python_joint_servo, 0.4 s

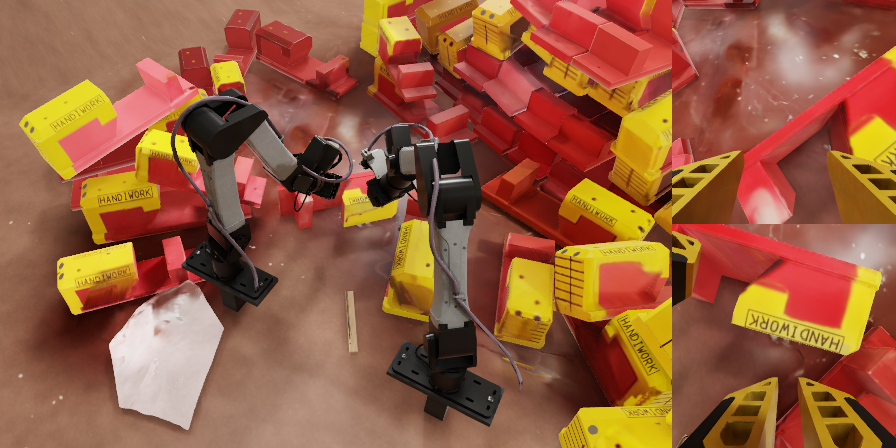R joints 38 121 80 -21 -10 -22, 367 74 142, 25 44 -86, 89 -46 3, 14. L joints -18 91 26 18 -28 -13, 343 234 149, 72 27 -64, 20 -96 -18, 63. Camera -548 -336 1110, 59 34 -73, 51 -86 0
right.servo_j([0.671, 2.109, 1.403, -0.368, -0.176, -0.382])
right.gripper.move(0.014)
left.servo_j([-0.306, 1.582, 0.455, 0.313, -0.484, -0.230])
left.gripper.move(0.063)

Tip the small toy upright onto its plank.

right.servo_j([0.738, 2.180, 1.263, -0.079, -0.054, -0.090])
right.gripper.move(0.011)
left.servo_j([-0.480, 1.719, 0.389, 0.421, -0.996, -0.761])
left.gripper.move(0.068)
